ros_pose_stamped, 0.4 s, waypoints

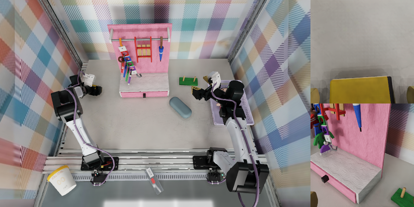R 324 -218 302, 76 63 -18, 64 -77 0, 81. L 510 422 17, 68 -19 -71, -28 -96 -1, 74. Camera -161 1 954, 50 0 -87, -1 -100 -1
right_pose: {position: {x: 0.3242, y: -0.2182, z: 0.3015}, orientation: {x: -0.723, y: -0.260, z: -0.602, w: 0.219}}
right_gripper: {position: 0.0815}
left_pose: {position: {x: 0.5100, y: 0.4218, z: 0.0172}, orientation: {x: 0.915, y: -0.130, z: 0.378, w: 0.049}}
left_gripper: {position: 0.0740}

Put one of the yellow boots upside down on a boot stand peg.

right_pose: {position: {x: 0.3241, y: -0.2182, z: 0.3012}, orientation: {x: -0.722, y: -0.257, z: -0.603, w: 0.218}}
right_gripper: {position: 0.0822}
left_pose: {position: {x: 0.5099, y: 0.4224, z: 0.0128}, orientation: {x: 0.916, y: -0.128, z: 0.378, w: 0.046}}
left_gripper: {position: 0.0744}
